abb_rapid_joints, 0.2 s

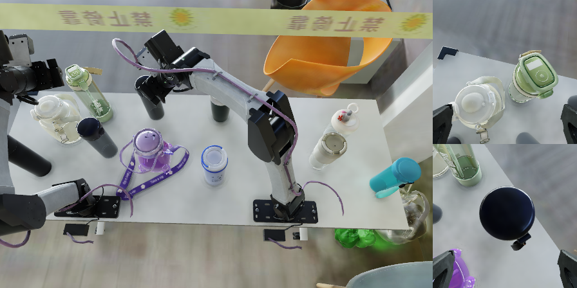R joints 49 115 107 -44 -6 -7, 340 99 232, 34 53 -78, 84 -54 0, 88. L joints 14 64 76 -58 0 0, 289 382 328, 67 16 -72, 24 -97 0, 89. Camera -177 -99 926, 42 1 -91, 3 -100 0
T_ROB_R: MoveAbsJ [48.5,115.1,107.2,-43.8,-5.6,-7.0], vmax, fine, tool0;
T_ROB_R: g_MoveTo 88.3;
T_ROB_L: MoveAbsJ [13.9,63.9,76.2,-58.4,0.0,-0.2], vmax, fine, tool0;
T_ROB_L: g_MoveTo 89.5;

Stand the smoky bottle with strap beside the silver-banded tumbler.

T_ROB_R: MoveAbsJ [48.4,115.7,107.5,-43.6,-5.9,-7.4], vmax, fine, tool0;
T_ROB_R: g_MoveTo 89.6;
T_ROB_L: g_MoveTo 89.6;
